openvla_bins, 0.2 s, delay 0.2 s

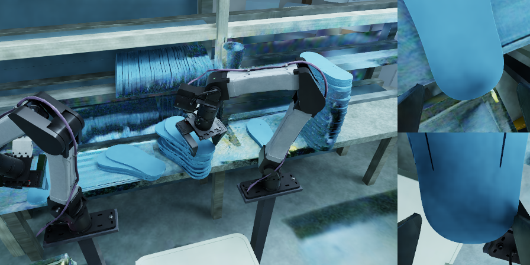R 15 48 982, -20 56 81, 81 -37 46, 86. L -532 168 942, 9 30 95, 100 1 -10, 86. Camera 780, 0 -79 -61

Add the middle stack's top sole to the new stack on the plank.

128 128 128 128 128 128 147 140 119 129 120 120 123 255
